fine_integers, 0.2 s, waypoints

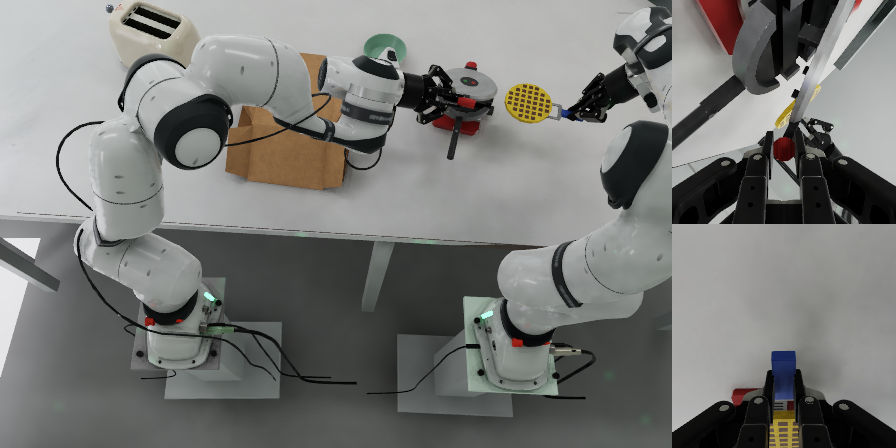R 466 -518 126, 8 39 -92, -98 22 1, 18. L 453 -225 165, 19 -89 -41, 71 -16 69, 21. Camera -313 19 1129, 41 2 -91, 6 -100 1
46622,-51807,12567,-17488,21837,3734,1752,45304,-22478,16522,17898,9023,-3262,2057

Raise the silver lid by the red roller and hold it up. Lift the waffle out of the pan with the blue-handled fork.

46432,-51523,12888,-17438,21937,3674,4,44551,-22173,13294,17951,9149,-3358,0
